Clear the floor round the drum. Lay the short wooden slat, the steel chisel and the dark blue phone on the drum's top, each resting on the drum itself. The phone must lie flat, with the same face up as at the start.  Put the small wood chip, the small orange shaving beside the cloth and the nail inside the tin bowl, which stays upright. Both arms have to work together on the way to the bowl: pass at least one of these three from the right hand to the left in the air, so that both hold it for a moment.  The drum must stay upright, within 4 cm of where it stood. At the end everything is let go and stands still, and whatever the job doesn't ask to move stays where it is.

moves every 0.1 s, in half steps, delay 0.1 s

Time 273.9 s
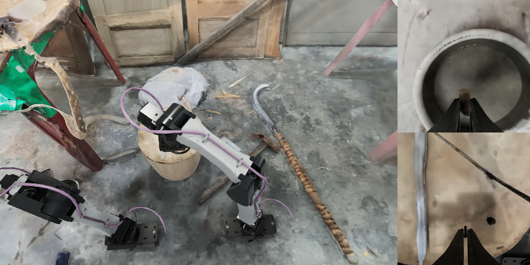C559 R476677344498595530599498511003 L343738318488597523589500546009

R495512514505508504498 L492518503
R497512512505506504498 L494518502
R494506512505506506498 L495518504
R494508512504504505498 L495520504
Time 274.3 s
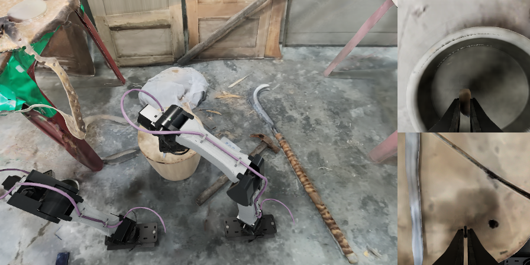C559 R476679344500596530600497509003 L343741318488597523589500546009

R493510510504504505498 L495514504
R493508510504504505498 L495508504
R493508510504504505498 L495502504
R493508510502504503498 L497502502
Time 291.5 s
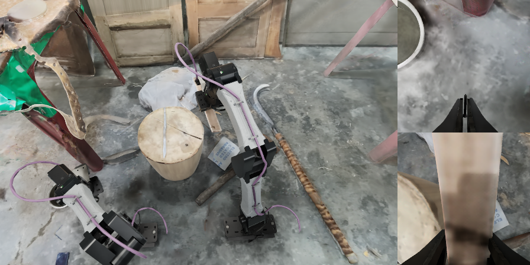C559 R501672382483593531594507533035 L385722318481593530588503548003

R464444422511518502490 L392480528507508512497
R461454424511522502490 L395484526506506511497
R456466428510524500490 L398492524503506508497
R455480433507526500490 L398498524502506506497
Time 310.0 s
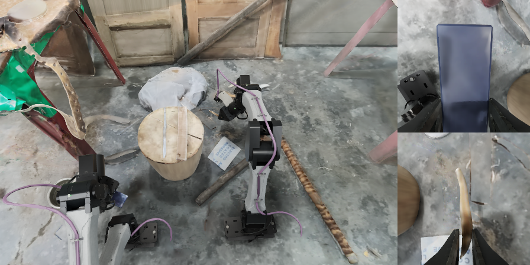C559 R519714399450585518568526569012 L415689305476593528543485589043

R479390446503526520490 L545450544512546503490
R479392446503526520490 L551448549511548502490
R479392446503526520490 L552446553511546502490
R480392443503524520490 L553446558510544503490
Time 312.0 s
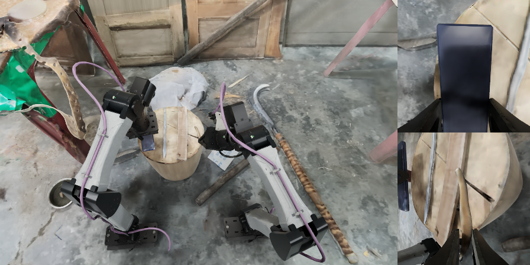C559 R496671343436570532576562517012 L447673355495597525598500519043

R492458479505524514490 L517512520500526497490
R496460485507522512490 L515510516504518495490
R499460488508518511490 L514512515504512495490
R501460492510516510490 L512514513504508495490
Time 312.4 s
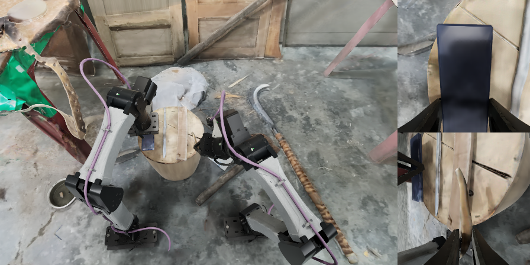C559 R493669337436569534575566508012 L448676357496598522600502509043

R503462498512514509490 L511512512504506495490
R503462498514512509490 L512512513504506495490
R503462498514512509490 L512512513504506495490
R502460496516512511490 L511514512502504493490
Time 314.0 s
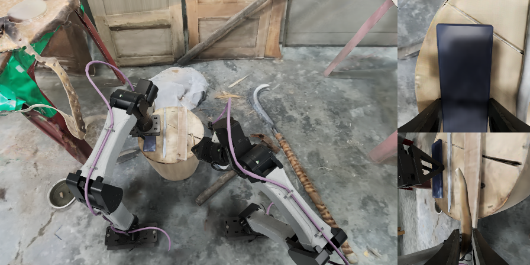C559 R491665333435564540571570504012 L449680358498598520600501505043

R501492502
R500494500
hold
hold
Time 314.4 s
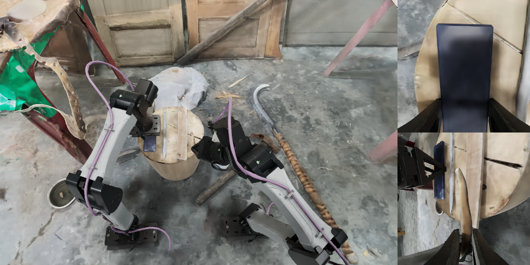C559 R491664333435563541571570504012 L449680358498598521600501505043

hold
L500498503502498499518
L500498503502498499518
L501496502502498499517
L496496491
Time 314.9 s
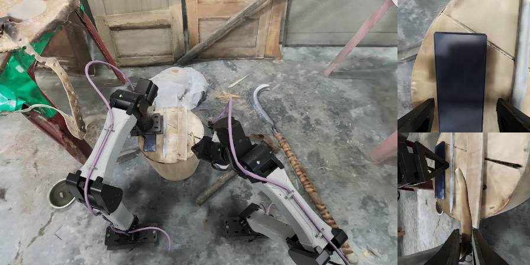C559 R491664333435563541571570504012 L450680360500597524600498506060

L494480485498500504500
L491462484502500503500
L498450481504502492500
L506448475501504482500
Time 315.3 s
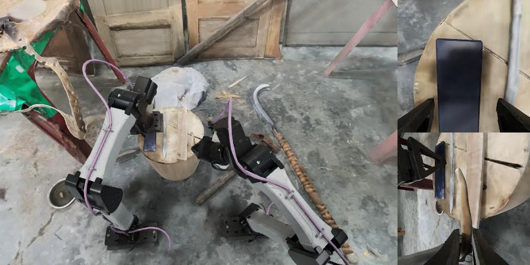C559 R491664333435563541571570504012 L450677361502596527600496506060

L531456457494506469500
L549462446490508460500
L565464439485510454493
L573462438483510450493
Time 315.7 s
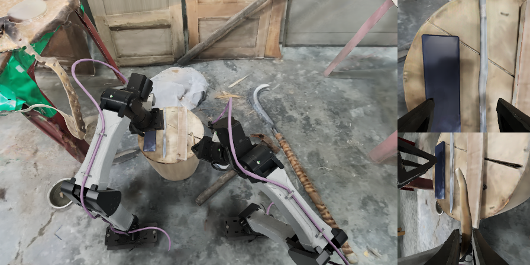C559 R491664333435563541571570504012 L457669357520594529598478504057

L578460437482512449492
L579454436481512447495
L582450436479512448493
L585450437479512448495
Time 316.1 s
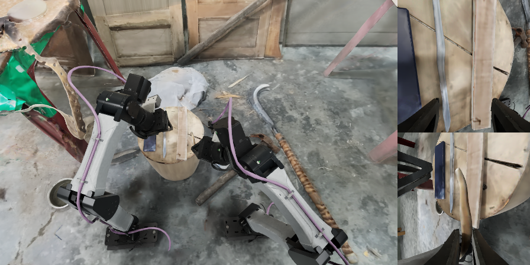C559 R491664333435563541571570504012 L467665352541588522590457502048

L586460441477514450493
L583468448477514452495
L561480462481510464500
L550498477485508474500
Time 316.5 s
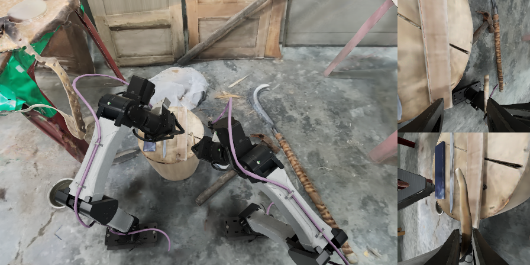C559 R491664333435563541571570504012 L480660344563577511577436503041

L542512486490506480500
L537516490492506483500
L532512493496506488500
L526506498498504491500
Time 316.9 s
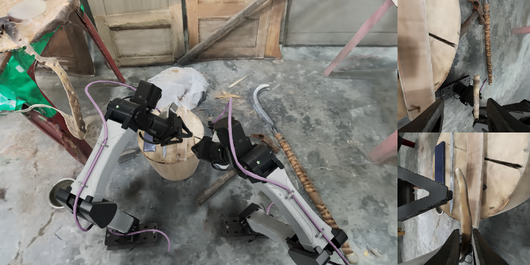C559 R491664333435563541571570504012 L485663343568573506573431505041

L522504496501504494500
L518504494
L515506494
L512508493
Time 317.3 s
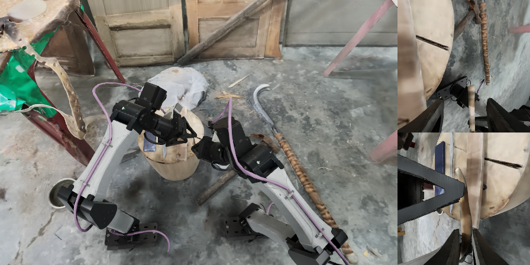C559 R491664333435563541571570504012 L489665343570571506571430505040

L512510493
L508506494
L504502495
L501500494
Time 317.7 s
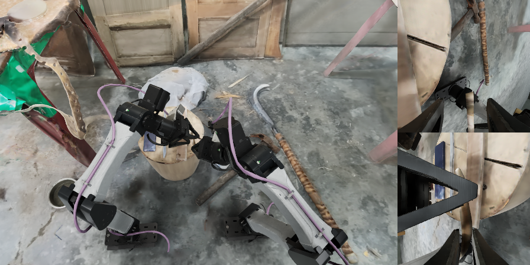C559 R491664333435563541571570504012 L491666343571570506570429505040

L500500493498502501460
L500500493498502501460
L498500494498502501483
L494504495
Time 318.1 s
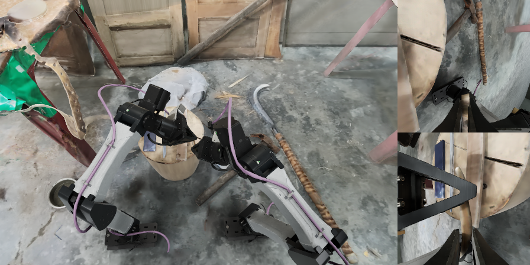C559 R491664333434564541571570505012 L491665343572569506569428505004

L494504495
L494504495
L494504495
L495504496
L495502496
L495502496
L498502497
L498502497
L498502497
L498502497
R501498502500502500519 L498502497
R502498503500502500519 L498502497
R503498500500502500516 L498502497
R502496496 L505496504
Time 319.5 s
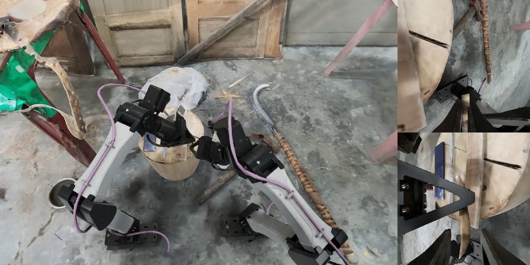C559 R491664333435563542571570504029 L490667342569572504572431503004

R512486489 L508492507501496494497
R523478480 L508492507501496494497
R537470470500494493500 L495480506502496496497
R546472458499488486500 L481468504500494497497
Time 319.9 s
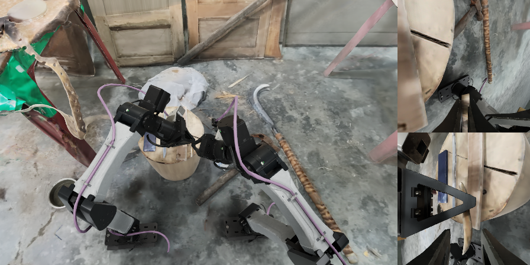C559 R494660334436561546570571504030 L490667342569572504572431503004

R560492463500480473500 L457462489502490506497
R572516469499476461500 L435470476502484516497
R575536474497472455522 L421492457501482522497
R573540471495468454522 L415508446500482523497
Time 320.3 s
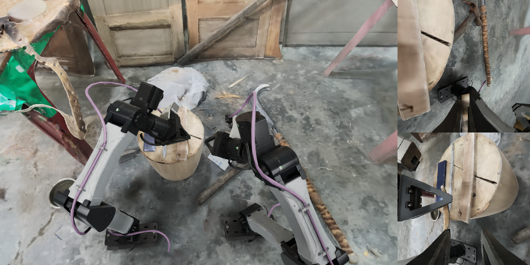C559 R506653333442564551577563509035 L485661341568573510573432505004

R561540472493466458534 L414524445498484524497
R552534469494466462523 L418540447494486525497
R536526468493468470527 L421550451494488525497
R526522471493472478516 L424554452492488523497
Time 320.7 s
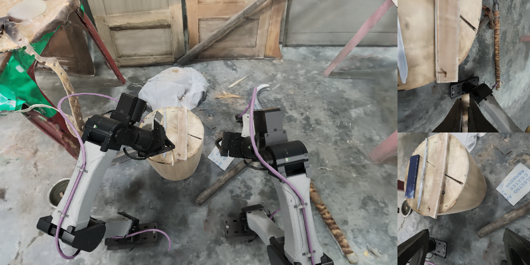C559 R518655333455574550589544515077 L473661332560578517578438509004

R510520473492476486509 L426556451494488522497
R498518477491480494500 L427558452496490521497
R489516478490484500500 L430560453496490521497
R488512481490488503500 L431562457496490521497
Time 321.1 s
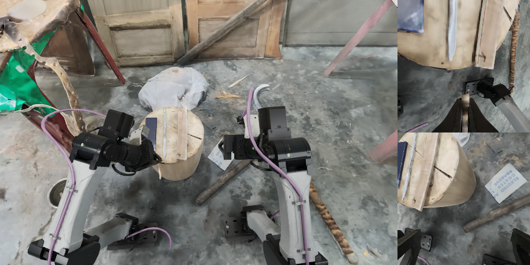C559 R521657332459578547591535521089 L461668324552583521582445515004

R488512484488490504500 L433566457497490522497
R488512484488492504500 L435568459497490522497
R489510486491494504500 L437570462497490522497
R493506490495496504500 L436570468497490522497
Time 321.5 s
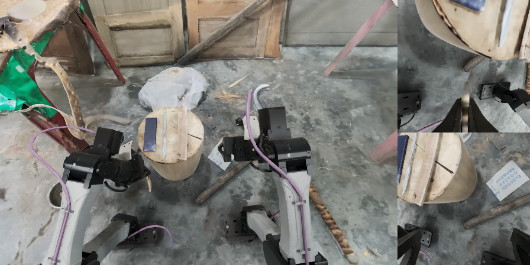C559 R521657330457579544590536523089 L451676316543587525586452520004

R495504494 L437574472496490521497
R497506500 L438578474496490521497
R500504500 L439580478497492522497
R500504500 L441578484497492522497
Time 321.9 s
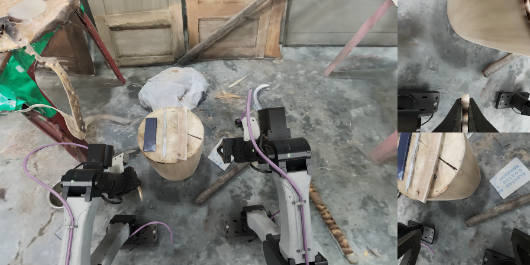C559 R520657329455579542589538524089 L442687311532590528588460527004

R500504500 L436574495497492522497
R501504502 L434572502495494524497
R501504502 L430570510495494524497
L430566513497498522497
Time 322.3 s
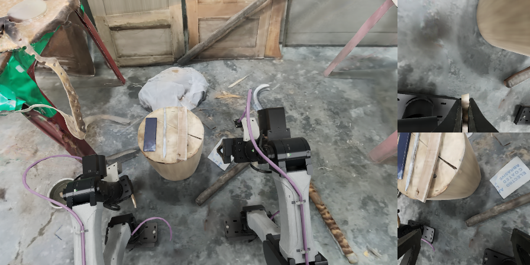C559 R520658329455579542589538524089 L432698309521593529589469535004

L425560516496498521496
L420556520494500519497
L416550521490502517497
L413548520491502514496
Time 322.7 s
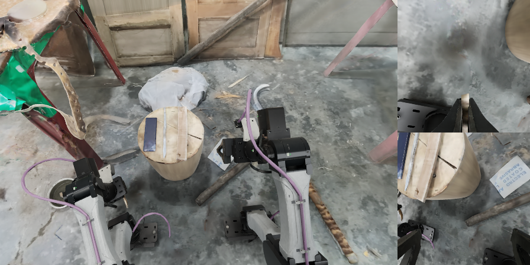C559 R520658329455579542589538524089 L421707311511596527589478541004

L410544517490504513497
L411540514490504510497
L411536511492506509497
L410532510492504509497
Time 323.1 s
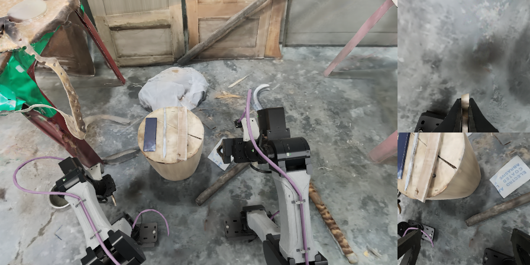C559 R520658329455579542589538524089 L408713314506597521588484545004

L408526511493504508497
L405520513494504509497
L404518512495504506497
L404518509495504506497
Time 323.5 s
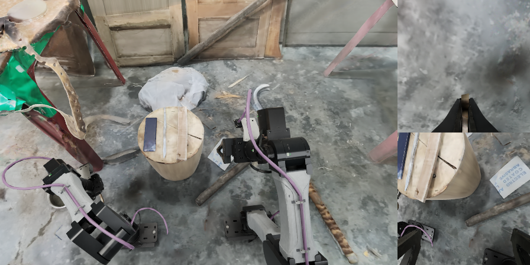C559 R520658329455579542589538524089 L394718315505598517588488546004

L404518509494504505497
L406520508494504505497
L407520509492502503497
L409522508492502503497
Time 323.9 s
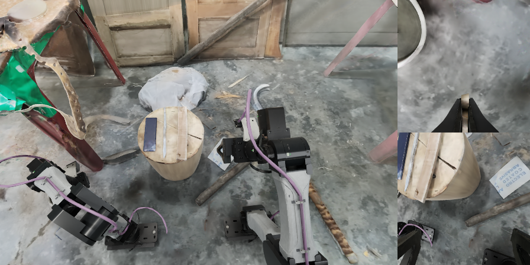C559 R520658330455579542589538524089 L379720317502599515589491546004

L410524510491500502497
L413526510491500502497
L416528511491500502497
L416532511490498500497
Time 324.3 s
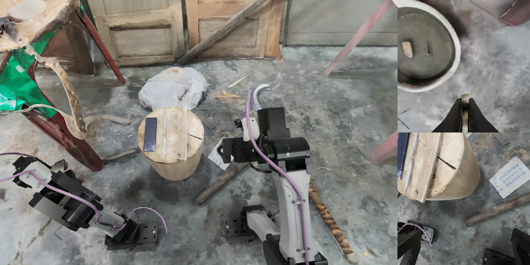C559 R520658330456579542590538524089 L364723321500599513589494546004

L418538511490498500497
L420542513489498498497
L430550513486498498497
L438552511486498498497
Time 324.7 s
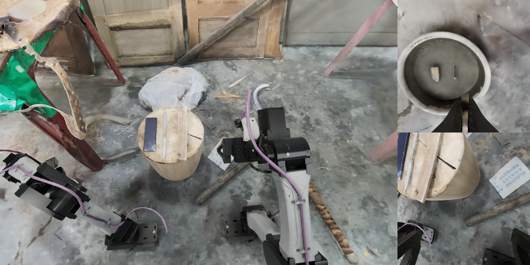C559 R520658330456579542590538524089 L351727325498600509589497546004

L460544503486498498497
L482548496486498495497
L495552494488498494497
L500554493489496496497
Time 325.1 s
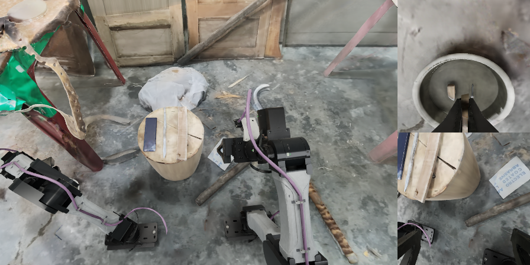C559 R520658330456579542590538524089 L344732326497600505589500546004

L502554493491496494497
L507550492494496495497
L511550492492498493497
L516548491493498490497
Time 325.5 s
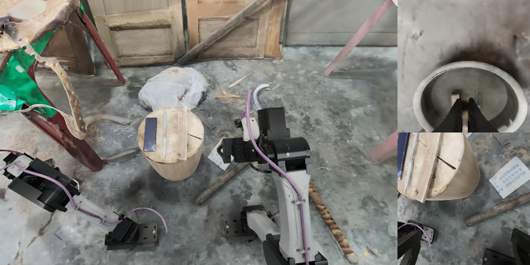C559 R520658330456579542590538524089 L342736326495600504588502547004

L514548492493498490497
L516548491493498490497
L517550490493498490497
L519546488493498490497
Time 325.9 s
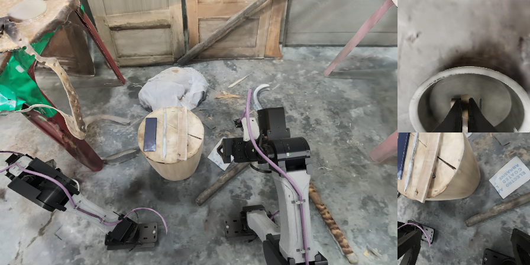C559 R520658330456579542590538524089 L341738326495600504588502547004

L517540490493498490497
L517534490494498492497
L517530490494498492497
L519530488493498490497
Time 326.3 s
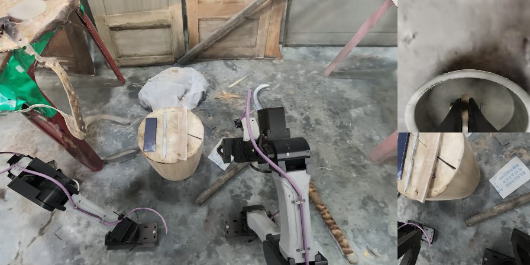C559 R520658330456579542590538524089 L341740326495600504588503547004

L517528490493498490497
L517526492494498492497
L514518492495498494497
L509508496
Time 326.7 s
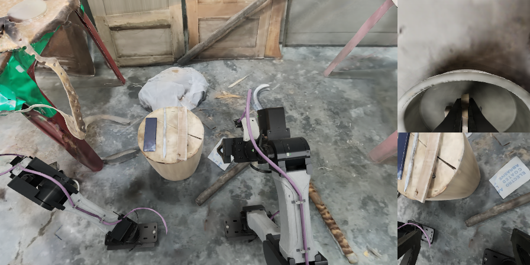C559 R520658330456579542590538524089 L343743325498600501588501547004

hold
hold
hold
L502498499499500498515
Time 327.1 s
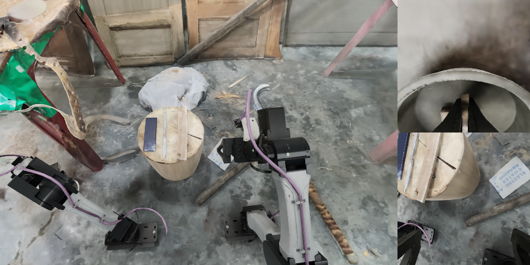C559 R520658330456579542590538524089 L343744325499600501588501548004

L502498499499500498515
L502496499499500498511
L500494500
L498478501
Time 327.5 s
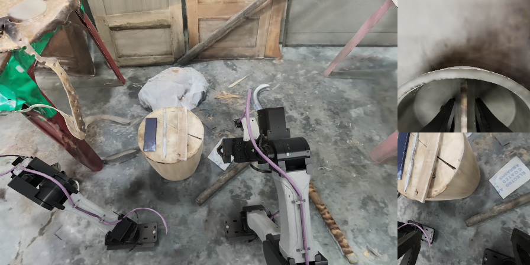C559 R520658330456579542590538524089 L344744325499600500588500548018

L497462502
L495438504
L494418505
L495402504
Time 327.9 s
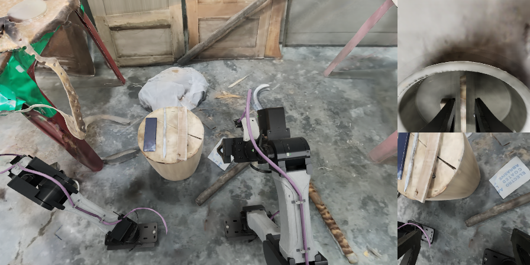C559 R520658330456579542590538524089 L344741325501600499588499548018

L497390502
L500384500504500505527
L502384499504500505527
L505396496502500503540
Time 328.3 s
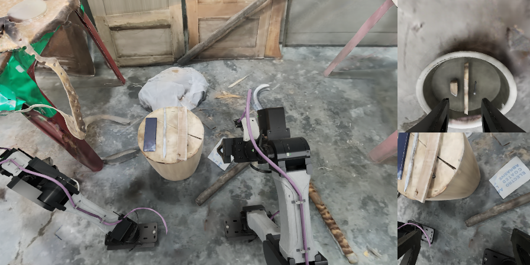C559 R520658330456579542590538524089 L343729326501600499588500548037

L508408494502500503527
L510422493502500503533
L508430494502500503519
L505442496504500505510
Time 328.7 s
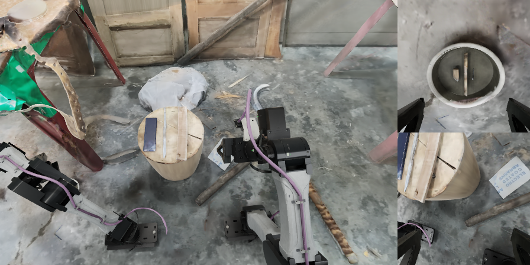C559 R520658330456579542590538524089 L343720325502600499588499548084

L502452499504500505500
L502462499505500506500
L500464500505500506500
L498466501506500508500
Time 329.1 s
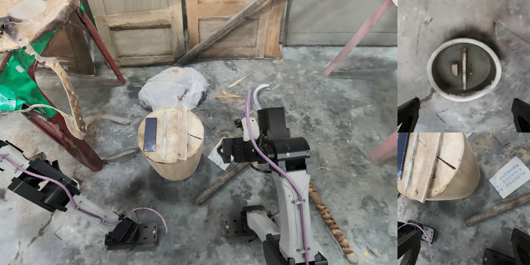C559 R520658330456579542590538524089 L344718325503600498588498548089

L497466500506500508500
L496468501506500508500
L497478502504500505500
L498490504
